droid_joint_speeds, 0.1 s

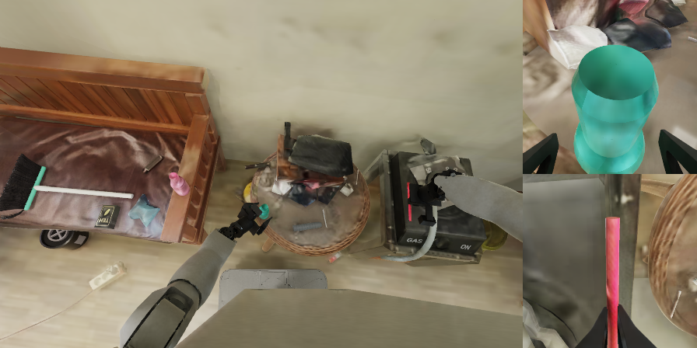R joints -29 -59 78 66 79 37 16, 415 -497 188, 1 1 -100, 16 99 1, 8. L joints 2 10 -32 -38 1 -30 20, 402 49 71, 57 -67 -47, -76 -65 1, 79. Torso joints -217. Base. Head 0 68. Camera 159 60 1115, 37 0 -93, 0 -100 0

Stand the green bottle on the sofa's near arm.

[-0.02, -0.04, 0.04, -0.12, 0.11, 0.00, -0.35, 1.00, 0.01, -0.01, -0.01, 0.01, -0.04, 0.00, -0.07, 0.56, 0.000, 0.000, 0.000, 0.00, 0.00, 0.00]
